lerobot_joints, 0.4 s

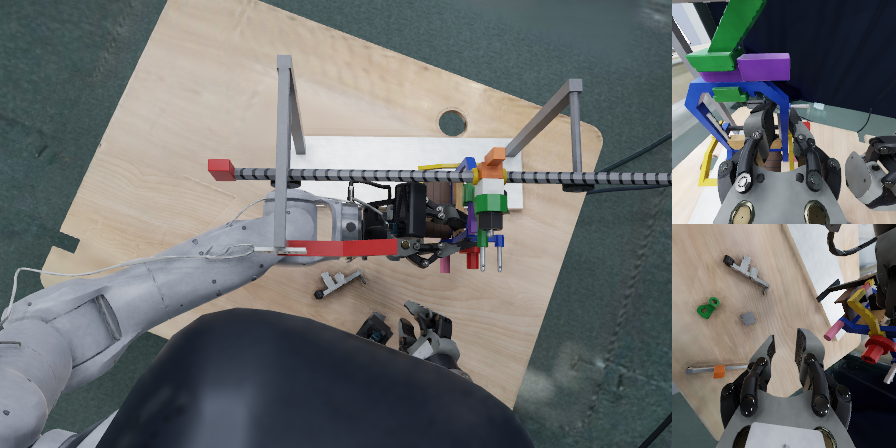R joints -104 -47 52 -126 -108 -15 38, 253 -87 112, 53 42 -74, 85 -24 48, 28. L joints 69 -77 -43 -74 82 -28 21, 378 -113 199, 35 -94 0, -94 -35 -1, 15. Camera 193 9 1092, 15 6 -99, 37 -93 0
{"right_j1.pos": -104.2, "right_j2.pos": -46.8, "right_j3.pos": 52.1, "right_j4.pos": -125.7, "right_j5.pos": -108.1, "right_j6.pos": -14.6, "right_j7.pos": 38.1, "right_grip.pos": 23, "left_j1.pos": 69.0, "left_j2.pos": -77.1, "left_j3.pos": -42.9, "left_j4.pos": -73.9, "left_j5.pos": 82.3, "left_j6.pos": -27.5, "left_j7.pos": 21.2, "left_grip.pos": 12}

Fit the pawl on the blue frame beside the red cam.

{"right_j1.pos": -89.7, "right_j2.pos": -66.9, "right_j3.pos": 45.7, "right_j4.pos": -116.9, "right_j5.pos": -84.1, "right_j6.pos": -39.5, "right_j7.pos": 75.4, "right_grip.pos": 23, "left_j1.pos": 69.0, "left_j2.pos": -77.1, "left_j3.pos": -42.9, "left_j4.pos": -73.9, "left_j5.pos": 82.3, "left_j6.pos": -27.5, "left_j7.pos": 21.2, "left_grip.pos": 0}
